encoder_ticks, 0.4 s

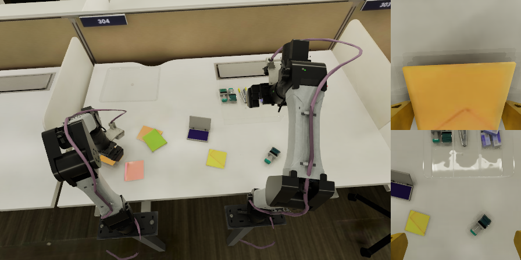R joints -12 78 98 -82 -6 -11, 282 -273 319, 48 0 -88, 0 -100 1, 94. L joints 19 104 61 -48 0 48, 287 329 25, 0 0 -100, -49 -87 0, 74. Camera -166 -19 870, 54 -2 -84, -7 -100 -2
1912,2933,3168,1111,1985,1925,94,2263,3229,2747,1505,2045,2597,74

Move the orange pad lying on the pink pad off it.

1912,2933,3168,1111,1985,1925,94,2266,3236,2731,1525,2049,2604,67
